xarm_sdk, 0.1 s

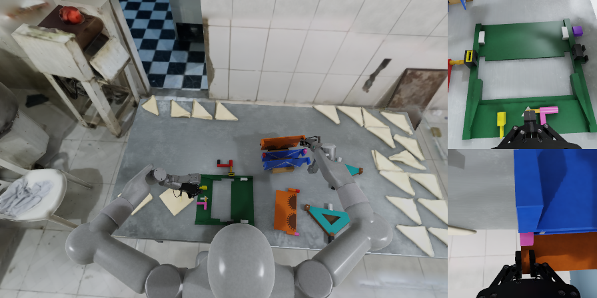R 668 -394 144, 71 7 -70, -10 100 1, 10. L 395 155 106, -3 -71 -71, -100 4 0, 0. Camera 14 45 1227, 49 -1 -87, -1 -100 0
right.set_servo_cartesian([668.0, -393.6, 143.9, 179.4, 45.6, -174.8])
right.set_gripper_position(121)
left.set_servo_cartesian([395.2, 154.5, 106.5, 179.6, -44.9, -92.0])
left.set_gripper_position(0)

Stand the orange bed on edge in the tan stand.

right.set_servo_cartesian([665.9, -394.4, 133.6, 179.9, 45.3, -174.4])
right.set_gripper_position(0)
left.set_servo_cartesian([395.1, 154.4, 106.3, 179.6, -44.9, -92.1])
